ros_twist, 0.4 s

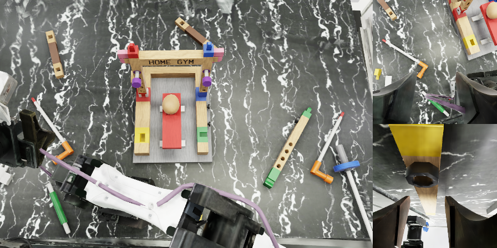R 135 48 18, -6 -25 -97, 99 -16 -2, 50. L 239 241 247, 76 -27 -60, -27 -96 9, 54. Camera 61 -27 803, 34 0 -94, 4 -100 2

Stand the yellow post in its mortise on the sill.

right_twist: {linear: {x: 0.001, y: 0.000, z: 0.001}, angular: {x: 0.00, y: 0.00, z: 0.00}}
right_gripper: {position: 0.050}
left_twist: {linear: {x: 0.000, y: 0.000, z: 0.000}, angular: {x: 0.00, y: 0.00, z: 0.00}}
left_gripper: {position: 0.054}
